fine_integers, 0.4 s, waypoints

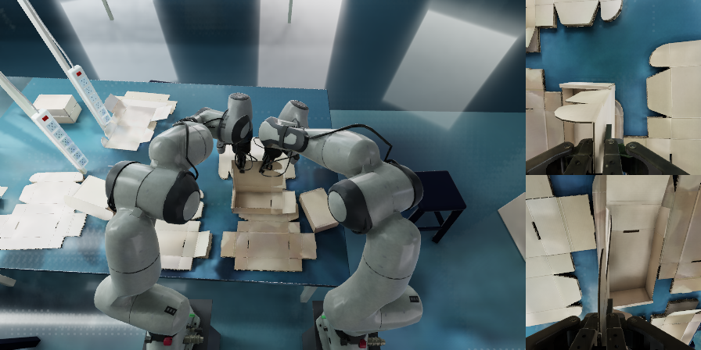R 561 -6 185, -15 36 -92, -99 0 16, 3. L 564 79 181, -16 1 -99, 99 0 -16, 7. Camera -138 -7 1170, 56 0 -83, 1 -100 1
56115,-634,18452,-20506,21156,5472,297,56359,7875,18076,-21275,-21326,1586,656

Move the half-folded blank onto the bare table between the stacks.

56043,-481,18486,-20543,21120,5455,35,56123,8010,18552,-21283,-21313,1625,35
